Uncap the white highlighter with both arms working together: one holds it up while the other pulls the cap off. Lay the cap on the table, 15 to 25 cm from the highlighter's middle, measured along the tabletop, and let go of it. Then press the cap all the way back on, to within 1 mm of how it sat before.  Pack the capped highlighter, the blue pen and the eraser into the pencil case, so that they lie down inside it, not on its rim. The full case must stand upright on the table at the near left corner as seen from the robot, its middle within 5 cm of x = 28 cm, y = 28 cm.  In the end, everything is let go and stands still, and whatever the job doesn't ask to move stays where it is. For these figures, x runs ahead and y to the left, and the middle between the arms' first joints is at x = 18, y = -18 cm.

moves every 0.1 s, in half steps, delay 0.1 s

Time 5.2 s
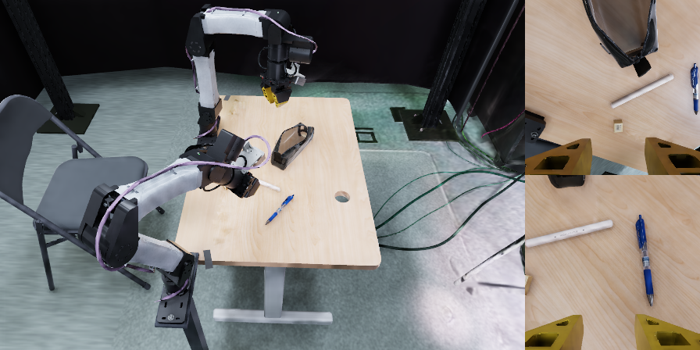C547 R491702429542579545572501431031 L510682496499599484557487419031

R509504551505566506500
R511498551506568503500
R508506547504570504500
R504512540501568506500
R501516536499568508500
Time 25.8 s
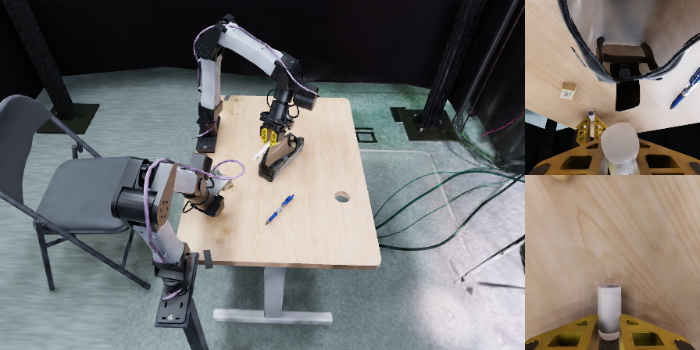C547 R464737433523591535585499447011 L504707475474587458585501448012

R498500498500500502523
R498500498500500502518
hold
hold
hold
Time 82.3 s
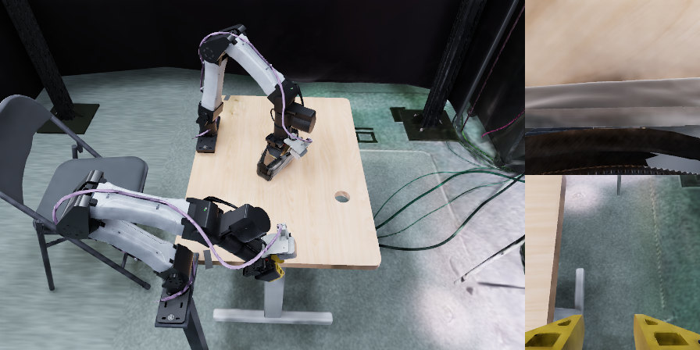C547 R512706364568573497495500400029 L516730487499600500438499422036

hold
hold
hold
hold
L502472500
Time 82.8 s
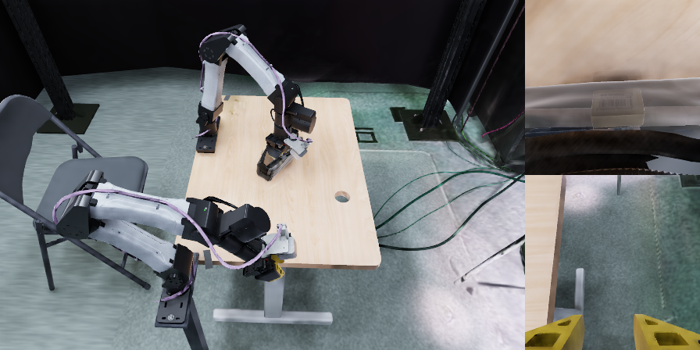C547 R512706364568573497495500400029 L516730487499600500438499422038

L502444500
L502420498
L502404500
L494398503
L488396505
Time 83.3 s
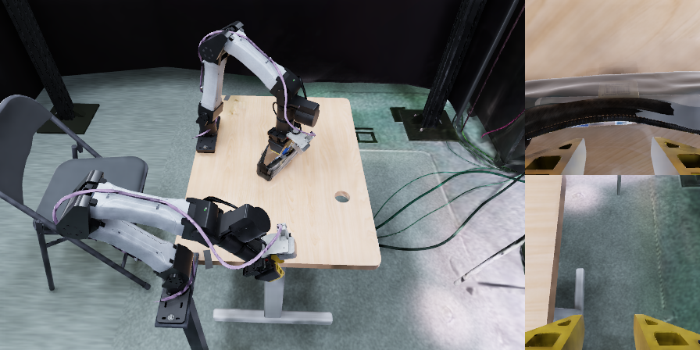C547 R512706364568573497495500400029 L518721486499600500437500422038

L483426510500484500500
L479454512500468502500
L475478514500452502500
L479484512500444502500
L481486512498440498500
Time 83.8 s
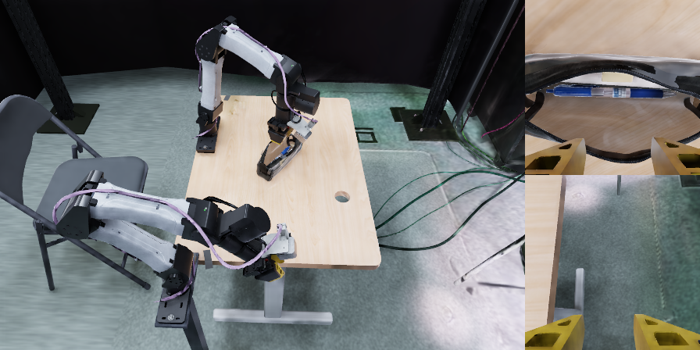C547 R512706364568573497495500400029 L517712487499600500448500415038

L481488512498438498500
L481490512498438498500
L485490509498436498500
L487490509498436498500
L487490509498436498500
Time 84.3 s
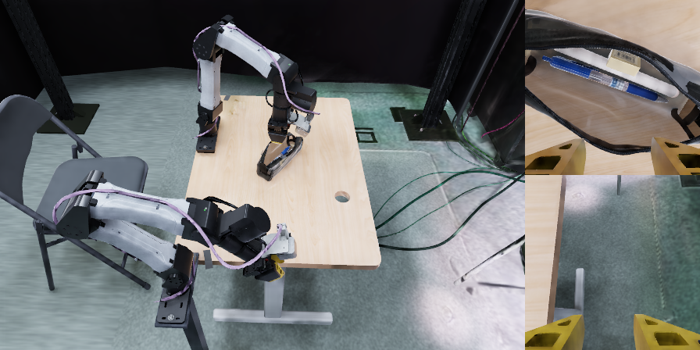C547 R512706364568573497495500400029 L514712488498600501479501402038

L485490511498436496500
L485490509498436496500
L487490509498436496500
L489490509498436496500
L489492509498436496500
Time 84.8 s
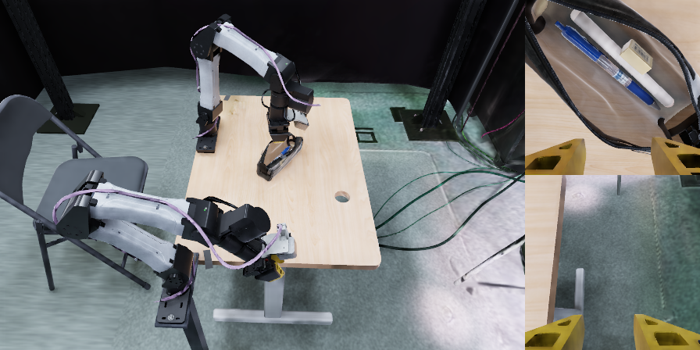C547 R512706364568573497495500400029 L512712489498600501514502401038

L487492509498436496500
L487492509498434496500
L489492509498434496500
L489492509498434496500
L489492511498436496500
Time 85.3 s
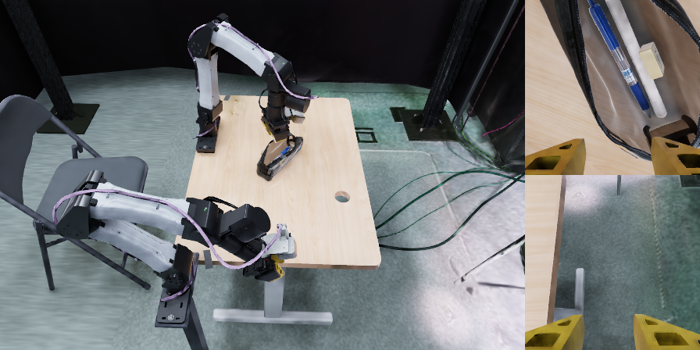C547 R512706364568573497495500400029 L510712490498600502547502412038

L487492511498436496500
L487492511498434496500
L491492511498450498500
L493492509498466498500
L495492507498480498500
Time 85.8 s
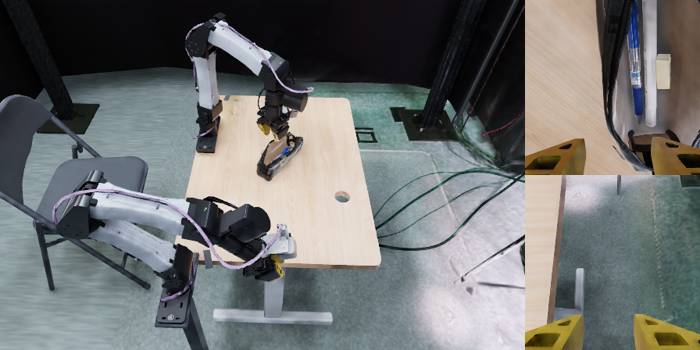C547 R512706364568573497495500400029 L508712491498600501573502431038

L495492507498488498500
L495492507498490498500
L495492507498492498500
L497494506
L496496504
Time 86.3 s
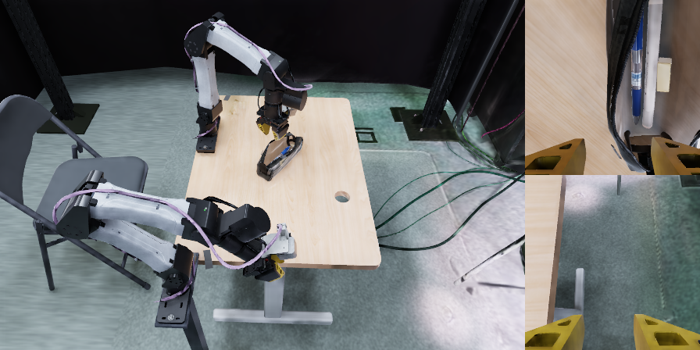C547 R512706364568573497495500400029 L508711492499600501577501436038

L496500502
hold
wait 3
L498520504500504502492
L499538506500506502492
L502536504500506500495
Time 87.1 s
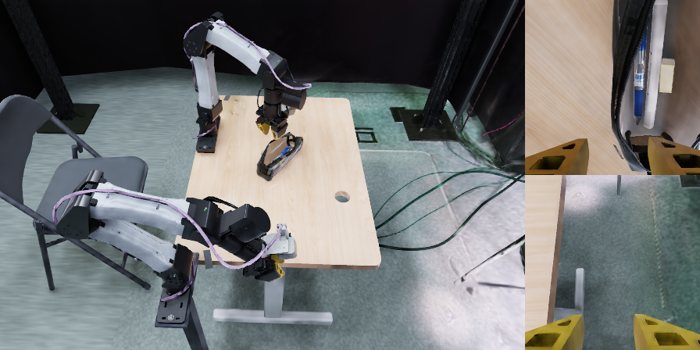C547 R512706364568573497495500400029 L507713493498600501578502437033

L510534497500506496500
L515532493497506494500
L513536493500506496500
L513528493500504496500
L513526493
